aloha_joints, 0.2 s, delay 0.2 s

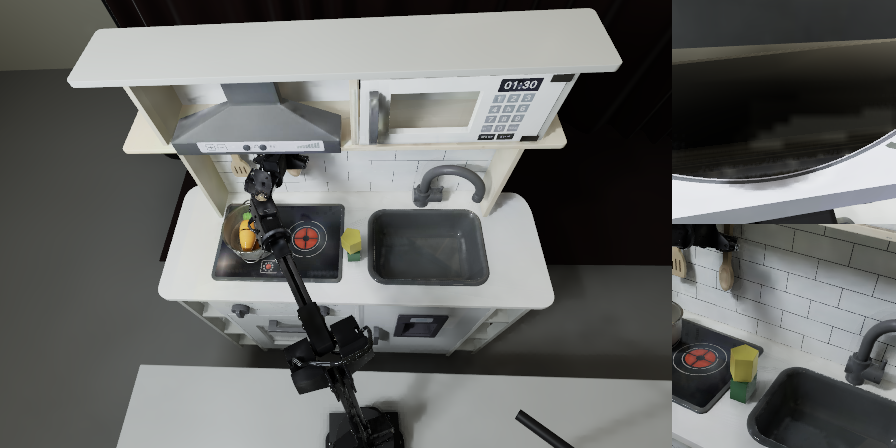R joints 25 17 -16 -69 38 74, 486 123 241, 95 -19 -24, -20 -98 -1, 16. Camera 0 0 775, 50 5 -86, -1 -100 -7
[0.434, 0.295, -0.277, -1.212, 0.659, 1.297, 0.33]

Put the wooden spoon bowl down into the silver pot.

[0.448, 0.259, -0.239, -1.205, 0.675, 1.289, 0.00]
